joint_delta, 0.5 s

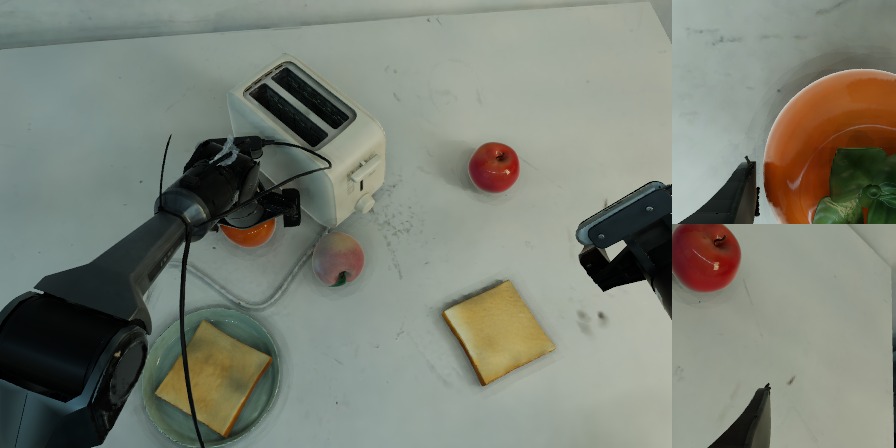R joints 16 50 -35 -48 35 10, 279 -318 228, 82 -22 -53, 21 -75 63, 99. L joints -23 115 -81 8 46 -30, 408 135 46, 24 -1 -97, -2 -100 1, 100. Camera 24 47 767, 45 -5 -89, -10 -99 0

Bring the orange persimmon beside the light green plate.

R500500500500500500501 L505507504508484492481
